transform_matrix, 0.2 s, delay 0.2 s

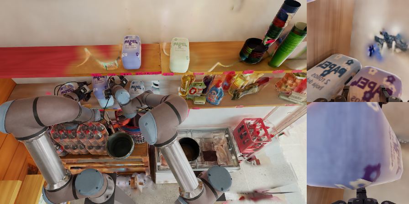R 649 288 168, 77 40 -50, 51 11 86, 0. L 620 434 170, 84 -29 -45, 50 11 86, 48. Camera -160 0 1096, 57 0 -82, -2 -100 -1
right matrix: -0.398 0.506 0.765 0.649 0.909 0.107 0.402 0.288 0.121 0.856 -0.503 0.168; gripper: 0.000
left matrix: 0.200 0.496 0.845 0.620 0.950 0.113 -0.291 0.434 -0.240 0.861 -0.449 0.170; gripper: 0.048

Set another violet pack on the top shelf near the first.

right matrix: -0.399 0.505 0.766 0.656 0.909 0.108 0.402 0.293 0.120 0.856 -0.502 0.165
left matrix: 0.200 0.498 0.844 0.629 0.950 0.113 -0.292 0.432 -0.241 0.860 -0.450 0.167; gripper: 0.047
